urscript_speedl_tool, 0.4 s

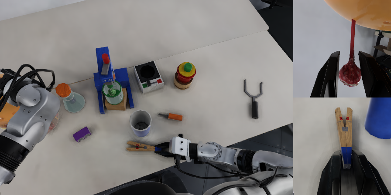R 38 673 102, -92 37 11, 11 0 99, 12. L -354 416 234, -83 28 49, -49 9 -87, 22. Camera 680, 0 92 40, 100 0 0

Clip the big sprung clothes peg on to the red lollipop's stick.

speedl(in_tool([-0.001, 0.001, 0.000, 0.00, 0.01, 0.00]), a=5) # right
rq_move(255) # right
speedl(in_tool([0.001, 0.000, 0.000, 0.00, 0.00, 0.00]), a=5) # left
rq_move(197) # left
